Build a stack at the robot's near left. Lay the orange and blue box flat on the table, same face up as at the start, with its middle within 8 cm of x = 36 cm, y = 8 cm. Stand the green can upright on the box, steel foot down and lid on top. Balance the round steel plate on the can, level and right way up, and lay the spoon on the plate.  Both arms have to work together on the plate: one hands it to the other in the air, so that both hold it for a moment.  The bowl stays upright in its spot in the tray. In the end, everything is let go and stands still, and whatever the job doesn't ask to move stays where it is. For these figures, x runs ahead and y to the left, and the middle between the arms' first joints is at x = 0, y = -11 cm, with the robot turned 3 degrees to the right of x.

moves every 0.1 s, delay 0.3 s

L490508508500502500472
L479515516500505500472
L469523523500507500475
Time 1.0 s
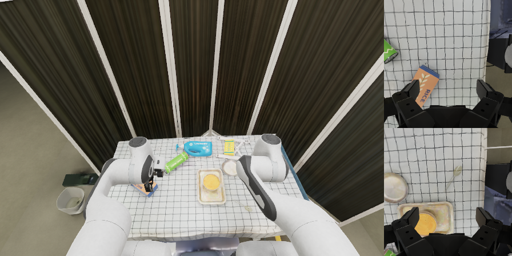C546 R569710353498600499496499400085e567624235 L442712352500600498499498400085e442624236

L471523520499506500485
L469525522499507501494
L468525524499508501500
L465526528500509501500
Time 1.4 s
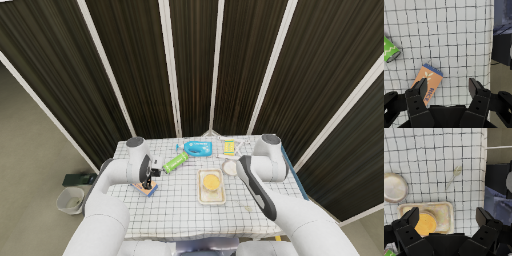C546 R569710353498600499496499400085e567624235 L438715355501600499495499400059e442623239

L471522523499507501500
L469523524499507501500
L468524525499508501500
L464526528499509501500
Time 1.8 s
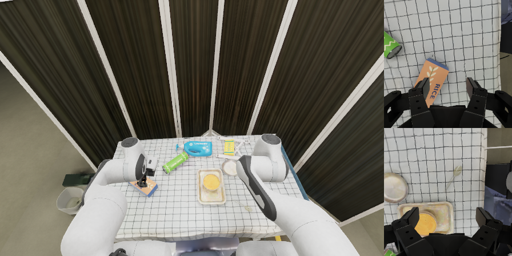C546 R569710353498600499496499400085e567624235 L429721361501600499489499401056e441620248

L469522523499508502500
L468524524499508502500
L467525525499508502500
L463527527499509501500
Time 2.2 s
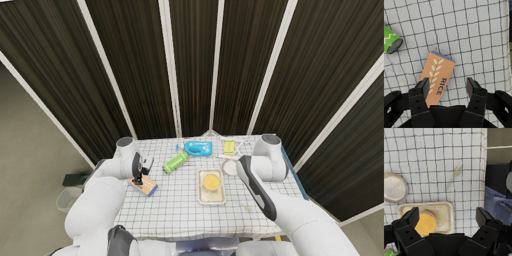C546 R569710353498600499496499400085e567624235 L421727367501600499483500402056e439617259

L469523523499507501500
L468525524499508501500
L468526526500508501500
L466528528500509500500
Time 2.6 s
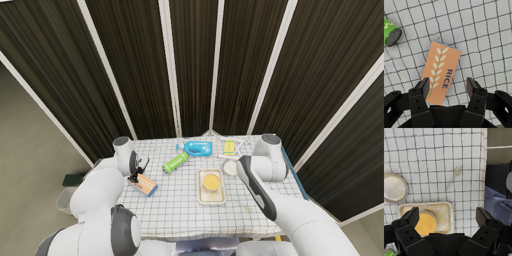C546 R569710353498600499496499400085e567624235 L413733373501600499476500403056e438617269

L472524523500506500500
L471526524499506499500
L470527526500507499500
L467529529500508499500
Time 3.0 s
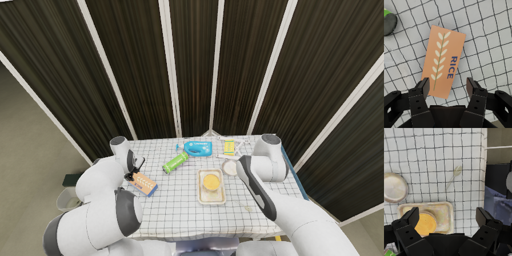C546 R569710353498600499496499400085e567624235 L405738378499600500469499405056e436617279

L472525525500507500500
L470526525500507500500
L469527527500507500500
L467528528500508499500
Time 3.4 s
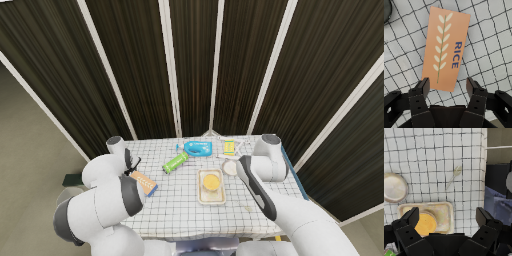C546 R569710353498600499496499400085e567624235 L396745384500600500462500407056e434620292

L471525524500507500500
L474524523500506500500
L478522521500505500500
L481519520500505499500
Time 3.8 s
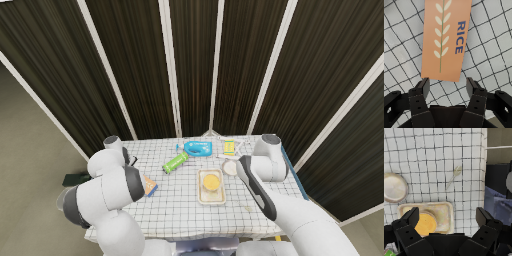C546 R569710353498600499496499400085e567624235 L387751390500600500456499410056e433623302

L484517518501504499500
L486515515501504499500
L489514513501503499500
L490512512501503499500
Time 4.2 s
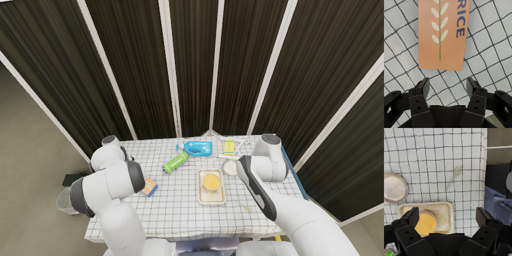C546 R569710353498600499496499400085e567624235 L381756394499600499452499412056e431627309

L492511511
L492511511
L492511510501502499500
L494510509
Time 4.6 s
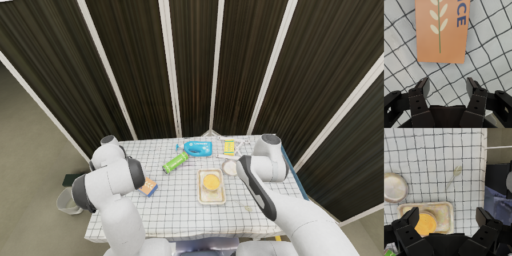C546 R569710353498600499496499400085e567624235 L378758396499600499450499414056e429630313

L495509507
L497507505
L499506505
L499505504
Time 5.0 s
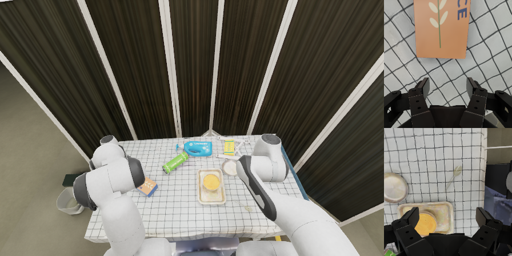C546 R569710353498600499496499400085e567624235 L376760398499600499448499414056e428631315

L499505504
L499505503
L499504502
L499502501
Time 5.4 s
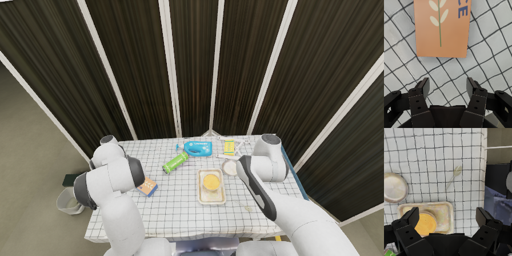C546 R569710353498600499496499400085e567624235 L375760399499600499448499415056e428632316

hold
hold
hold
hold
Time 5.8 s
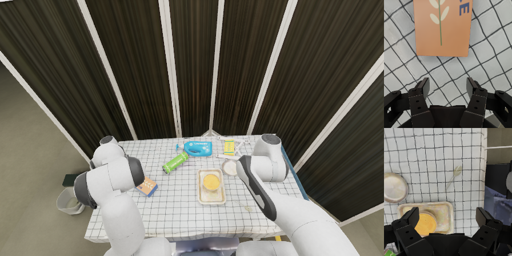C546 R569710353498600499496499400085e567624235 L375762399500600500448500415056e427633317

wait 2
L502514500500501500500
L504529501
L505543502500502500500
L504542501
L506537498
L509529496499502500500
L512516493
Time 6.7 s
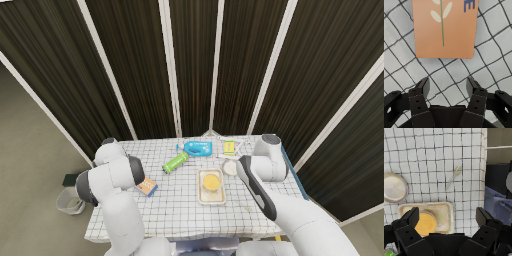C546 R569710353498600499496499400085e567624235 L376768400500600501447500415056e426635320

L514507491
L523502483501499500500
L532499475501497500500
L531496475500497500500
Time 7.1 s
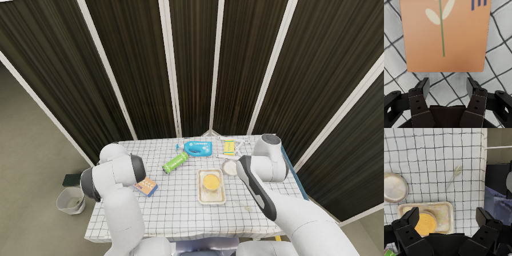C546 R569710353498600499496499400085e567624235 L379777400500600499445499416056e426639324

L537493472500495500500
L542492470500495500500
L537493472500495501500
L540494470500495501500
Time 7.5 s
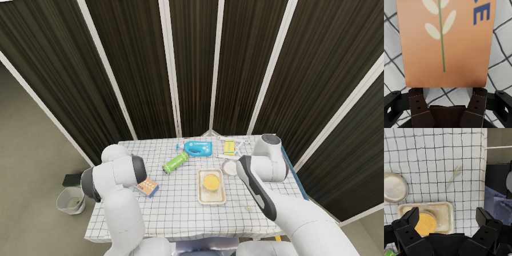C546 R569710353498600499496499400085e567624235 L385779396500600500446500416056e428637323

L542494468500494501500
L535494472500495501500
L538494470499495501500
L540494469499495501500
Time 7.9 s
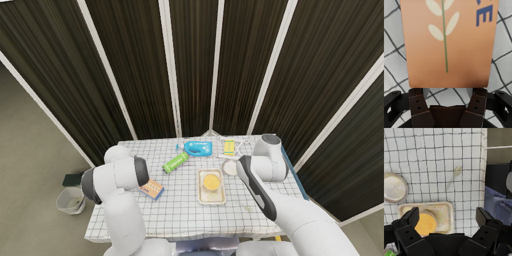C546 R569710353498600499496499400085e567624235 L395779391500600500449500414056e431633319

L534494472500495501500
L537494471500495501500
L539494470500495501500
L533494473500496501500
